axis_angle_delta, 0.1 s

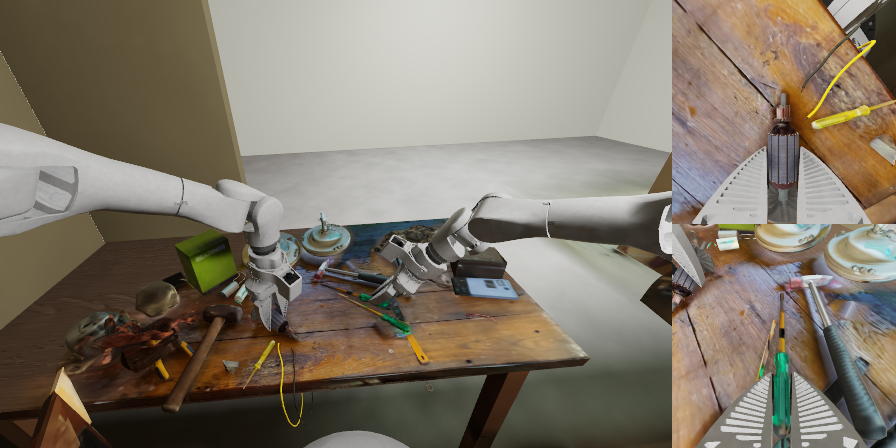R 451 -82 23, 28 50 -82, 87 -49 0, 21. L 388 196 26, 6 7 -100, -77 63 0, 40. Base. Camera -120 24 595, 87 0 -49, -3 -100 -4

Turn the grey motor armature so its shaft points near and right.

right position: -0.1 -0.1 0.1; rotation: -0.95 0.32 0.05 0.3; gripper: 0.0
left position: -0.1 0.0 0.0; rotation: 0.50 0.11 -0.86 0.2; gripper: 0.0
base: 0.0 0.0 0.0
